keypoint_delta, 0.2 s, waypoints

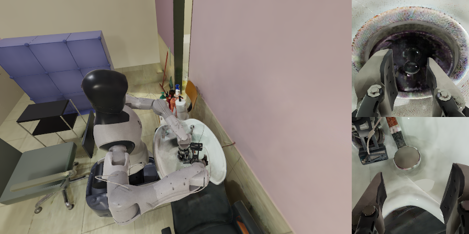R 140 821 441, 21 65 73, 98 -13 -16, 57. L 59 1125 622, 1 100 -5, -99 0 -11, 29. Camera 1249, 0 72 70, 100 1 0

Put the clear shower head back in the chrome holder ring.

R500500500496501501505500500 L500499499496501500505501501
